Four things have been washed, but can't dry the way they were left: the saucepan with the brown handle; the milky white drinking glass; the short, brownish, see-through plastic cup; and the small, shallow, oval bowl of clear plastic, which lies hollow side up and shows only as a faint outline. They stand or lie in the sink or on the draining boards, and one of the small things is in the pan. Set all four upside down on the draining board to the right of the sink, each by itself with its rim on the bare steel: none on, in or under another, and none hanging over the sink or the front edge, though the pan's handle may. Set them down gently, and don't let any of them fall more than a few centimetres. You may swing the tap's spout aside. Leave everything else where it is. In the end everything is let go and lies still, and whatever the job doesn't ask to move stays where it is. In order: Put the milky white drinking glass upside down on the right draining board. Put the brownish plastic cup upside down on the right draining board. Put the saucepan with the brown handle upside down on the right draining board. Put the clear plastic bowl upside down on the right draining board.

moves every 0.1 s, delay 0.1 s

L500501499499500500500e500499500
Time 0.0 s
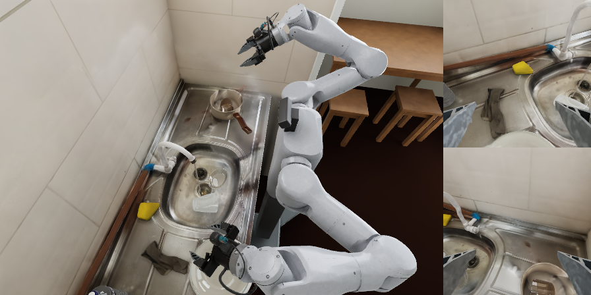C554 R520657476418557494494501600082e642649457 L485689306432559544556503583083e603670285

L499502497496500499500e499494500
L498504494492500499500e498488501
L497506492487501498500e497482501
L497508490483502497500e496476501
L495508489480503497500e493472502
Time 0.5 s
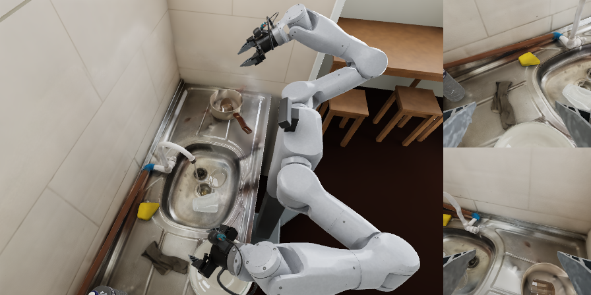C554 R520657476418557494494501600082e642649457 L484691302434567533557517580083e601663286

L494509489478504496500e491468503
L492509490475506496500e487464504
L490509491473509495500e483462505
L489508494472511495500e478460506
L485508498471514495500e474460507
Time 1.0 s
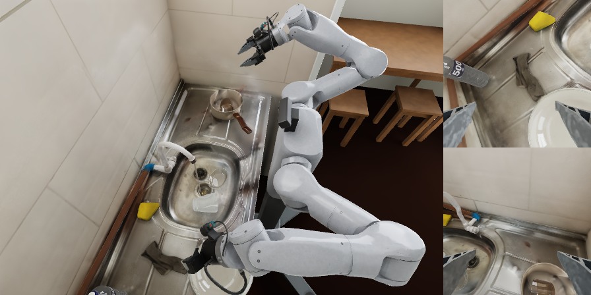C554 R520657476418557494494501600082e642649457 L479695296440580506568546558083e593646288

L483510503470517493500e468460508
L481512510471520493500e463462509
L479516518473524493500e459466510
L479520524474526492500e455470511
L480525531476528491500e451474512
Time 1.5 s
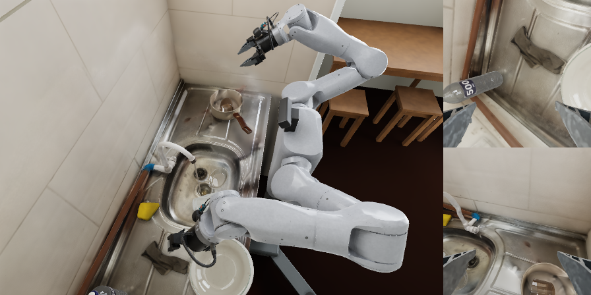C554 R520657476418557494494501600082e642649457 L468700301446583484584555500083e575629293

L482531539479530490500e448479512
L486537545481531490500e447484513
L492541550484532490500e447490513
L499545553488532489500e448496512
L505547554491532488500e449501512
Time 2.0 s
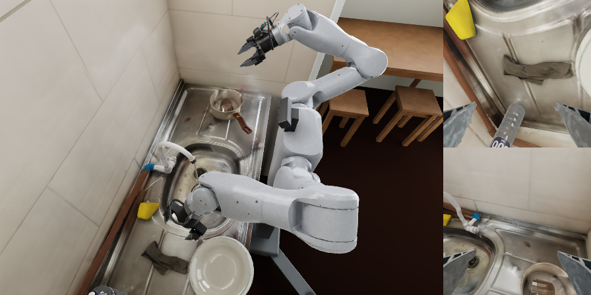C554 R520657476418557494494501600082e642649457 L461717323450585486572532438083e550622299

L512548554493531488500e451505512
L518546553495529489500e454509511
L523544551497527490500e458512510
L526540547499525490500e462514509
L529535542500522490500e467515508
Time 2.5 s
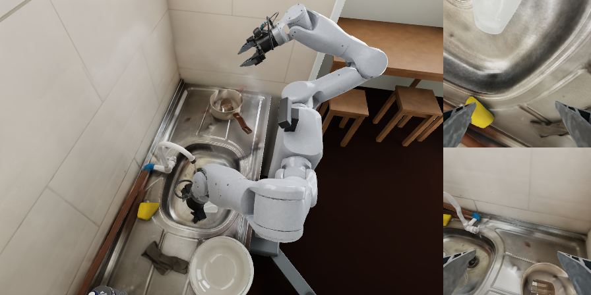C554 R520657476418557494494501600082e642649457 L469739349463593502535516408083e529625304

L528530537501519492500e472514507
L526525532502516493500e477513506
L523519524502513494500e482512504
L517513517501509496500e488509503
L511508511501505497500e492505502
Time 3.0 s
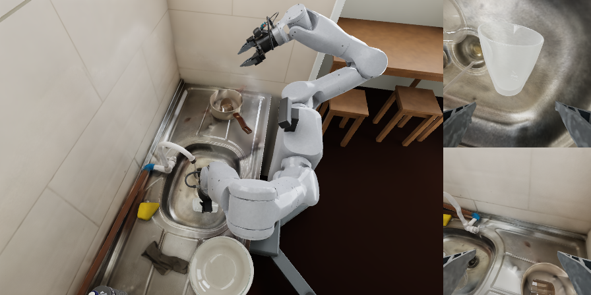C554 R520657476418557494494501600082e642649457 L480750364474596512511515402083e518631307

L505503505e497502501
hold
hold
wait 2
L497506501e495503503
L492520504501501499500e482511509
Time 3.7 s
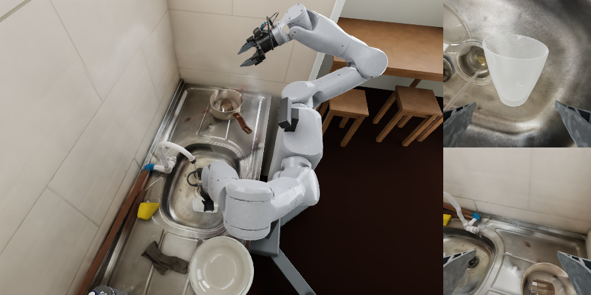C554 R520657476418557494494501600082e642649457 L481752365476596513509516402083e514634308

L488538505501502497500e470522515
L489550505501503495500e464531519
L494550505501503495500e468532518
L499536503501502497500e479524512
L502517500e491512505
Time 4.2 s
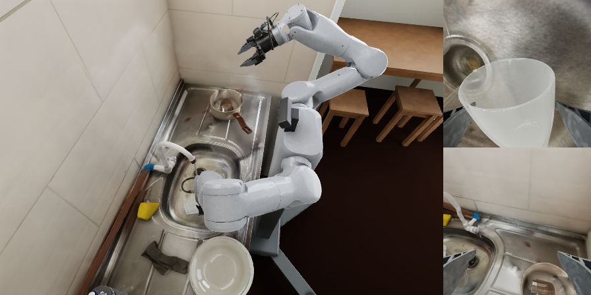C554 R520657476418557494494501600082e642649457 L476771368481597517505519402083e503643314

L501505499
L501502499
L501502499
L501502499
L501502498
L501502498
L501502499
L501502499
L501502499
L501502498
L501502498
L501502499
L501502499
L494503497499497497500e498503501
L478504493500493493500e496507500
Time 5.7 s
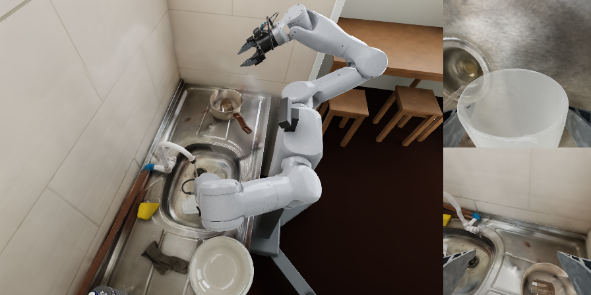C554 R520657476418557494494501600082e642649457 L476772369484597517507519402083e501646315

L463504490502489492500e495510499
L466500493502490495500e497508498
L483499496501495498500e498504499
L497500499
hold
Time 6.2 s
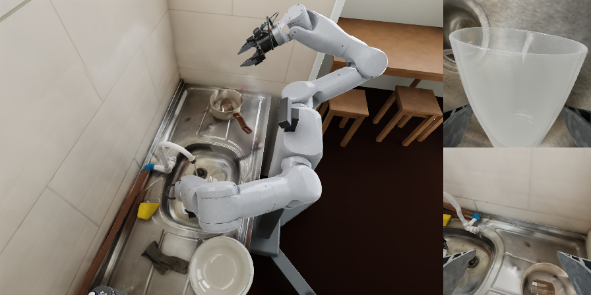C554 R520657476418557494494501600082e642649457 L465773366490598518519520404083e500648315

hold
hold
L500501499500500500460
L500501499500500500460
L500501499500500500460
L500501499499500500460
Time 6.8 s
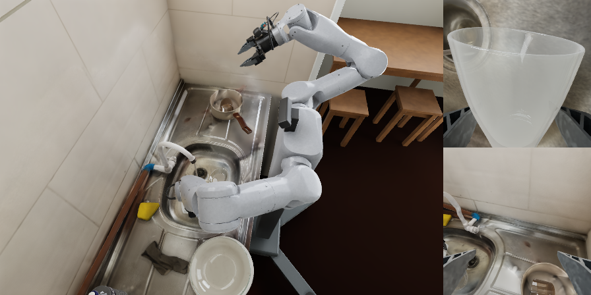C554 R520657476418557494494501600082e642649457 L465773366490598518519520404069e500648315

L500500499499500500460
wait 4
L498495497e503497498
L493481490499499500490e509488493
L487460485499498500490e519477486
L484442482500497501490e529470481
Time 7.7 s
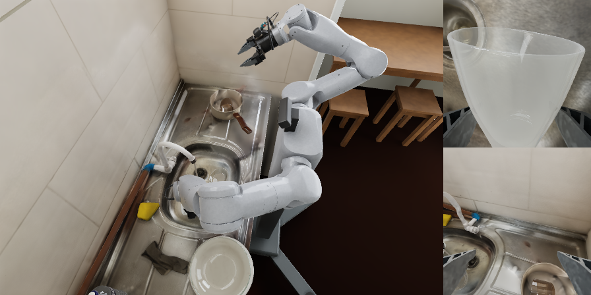C554 R520657476418557494494501600082e642649457 L463766362492599515521516404069e504644312

L485431481e537468478
L490427480e541471476
L495429483502501502490e542477477
L500437487503502502490e538484479
L501451491504502503490e532490483
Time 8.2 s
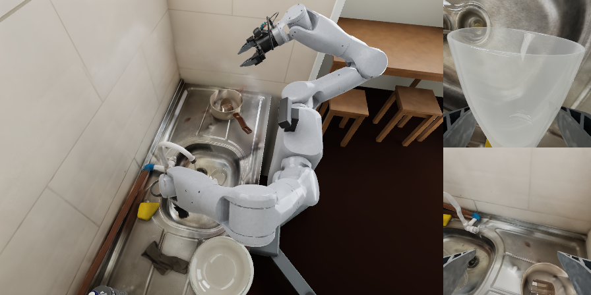C554 R520657476418557494494501600082e642649457 L461733351492598515521517404069e520632303

L501469496503501502490e520495489
L501486500e508498496
L500495502
L499498502
L500498502
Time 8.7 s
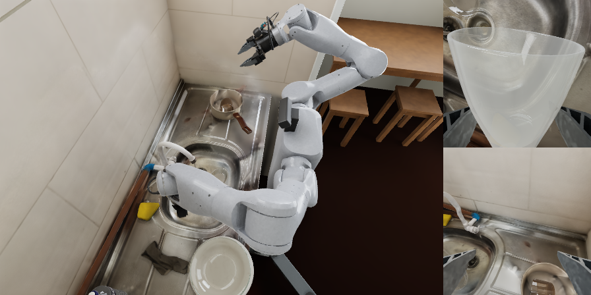C554 R520657476418557494494501600082e642649457 L461725350490598518520519404069e527629300

L500498502
L500499502
L500499502
L500499502
hold
L496497502500501502490e500499501
L483491505499501508490e501495505
L467480510499501515490e502489512
L453467517498503522490e503483519
L441453524498505529490e505480524
L438438536498510535490e507478529
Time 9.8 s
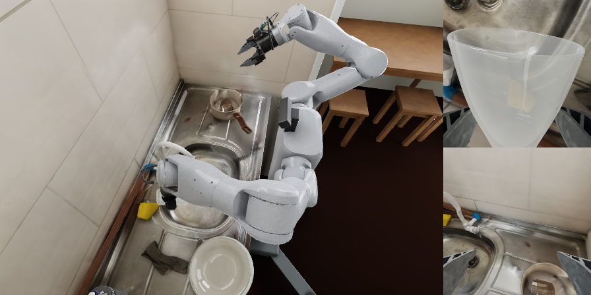C554 R520657476418557494494501600082e642649457 L442713357461590518509523403069e529624307

L441424548498515538490e509476533
L452413564498521540490e511477537
L468407579497526541490e513478540
L491410593495532539490e515480542
L515420601492536536490e516483542
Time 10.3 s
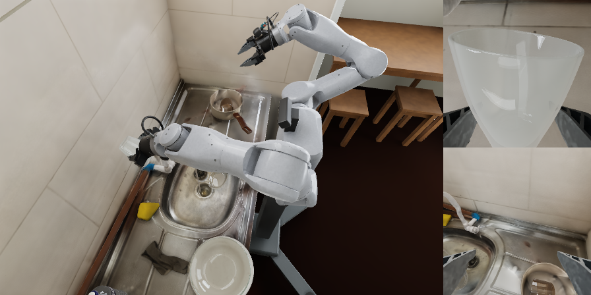C554 R520657476418557494494501600082e642649457 L422669393422545544454507411069e534613324

L536437601490538532490e517487541
L553456596488538528490e517490539
L561476583486536524490e516493536
L562492568486533519490e515496532
L554503550487527514490e512498526
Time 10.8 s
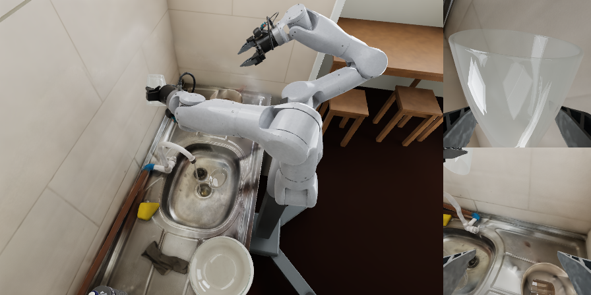C554 R520657476418557494494501600082e642649457 L449650439451527583416461463070e542608341

L541506534490519510490e509499519
L524504519494511506490e505500511
L509500508498505503490e502500505
L501498502
L499498500
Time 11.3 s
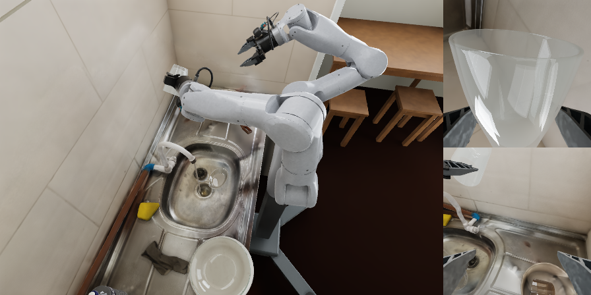C554 R520657476418557494494501600082e641648457 L461652448465532588415450485070e545608348

L498498500
L498499500
L498499500
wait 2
R499499500e499498501
R494496498500498499500e495491504
R488492496499496498500e488482508
R481489493498494497500e481474513
R475487490498492496500e474469516
